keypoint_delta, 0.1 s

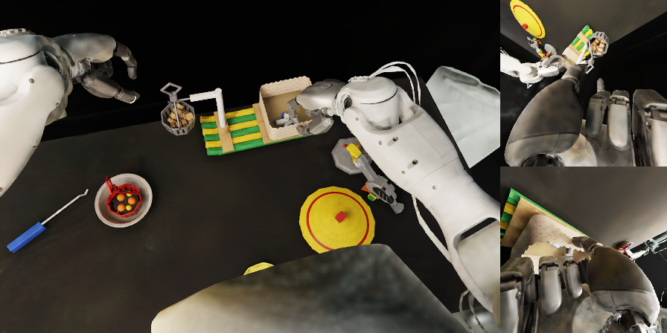R 109 710 430, -26 96 -6, 24 1 -97, 2, tips -47 -86 193, -45 -93 193, -28 -75 100, -8 -78 94, 10 -86 82. L -216 515 398, 29 95 9, -22 -2 97, 35, tips -49 74 196, -47 118 196, -26 77 97, -6 80 93, 13 86 84. Camera 788, 0 91 42, 100 0 0

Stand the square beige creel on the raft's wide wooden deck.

R500502500500501496498501504r500500500 L500500500499500505501500496t500500500i500500500l500500500
